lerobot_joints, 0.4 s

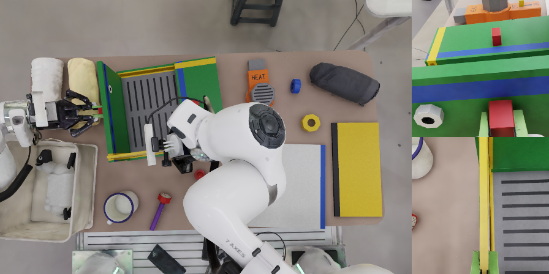R joints 33 9 7 -105 34 128 -75, 457 94 206, -8 55 -83, 99 13 -1, 7. L joints 7 12 6 -121 -73 99 134, 568 295 146, 13 -93 -34, -99 -13 0, 20. Camera 451 -5 845, 6 1 -100, -2 -100 -1
{"right_j1.pos": 33.0, "right_j2.pos": 9.4, "right_j3.pos": 6.7, "right_j4.pos": -105.5, "right_j5.pos": 34.5, "right_j6.pos": 128.3, "right_j7.pos": -74.7, "right_grip.pos": 9, "left_j1.pos": 7.2, "left_j2.pos": 12.3, "left_j3.pos": 5.8, "left_j4.pos": -120.9, "left_j5.pos": -73.3, "left_j6.pos": 99.5, "left_j7.pos": 134.3, "left_grip.pos": 22}

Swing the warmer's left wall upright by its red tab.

{"right_j1.pos": 33.3, "right_j2.pos": 11.2, "right_j3.pos": 7.1, "right_j4.pos": -106.9, "right_j5.pos": 34.6, "right_j6.pos": 131.2, "right_j7.pos": -75.6, "right_grip.pos": 0, "left_j1.pos": 7.3, "left_j2.pos": 12.4, "left_j3.pos": 5.9, "left_j4.pos": -121.0, "left_j5.pos": -73.1, "left_j6.pos": 99.7, "left_j7.pos": 134.3, "left_grip.pos": 0}
